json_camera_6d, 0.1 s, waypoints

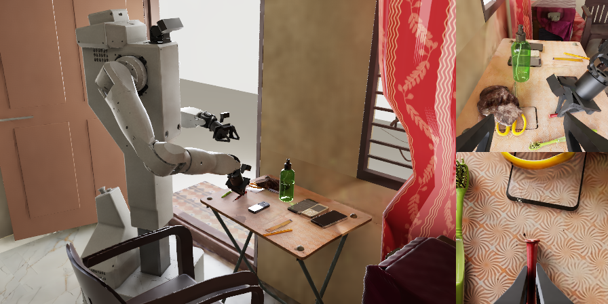R 68 195 2012, 27 67 69, 84 19 -51, 8. L 25 -65 2101, 66 49 -56, -72 23 -65, 62. Camera 889, 0 -94 -34
{"right": {"position": [0.068, 0.195, 2.012], "rotation": [0.470, -0.718, 0.514, 0.841, 0.186, -0.509], "gripper": 0.008}, "left": {"position": [0.025, -0.065, 2.101], "rotation": [0.194, -0.840, -0.506, -0.723, 0.226, -0.653], "gripper": 0.062}}

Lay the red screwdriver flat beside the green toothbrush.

{"right": {"position": [0.068, 0.194, 2.013], "rotation": [0.463, -0.722, 0.515, 0.845, 0.185, -0.501], "gripper": 0.027}, "left": {"position": [0.025, -0.064, 2.101], "rotation": [0.190, -0.839, -0.510, -0.728, 0.228, -0.647], "gripper": 0.062}}
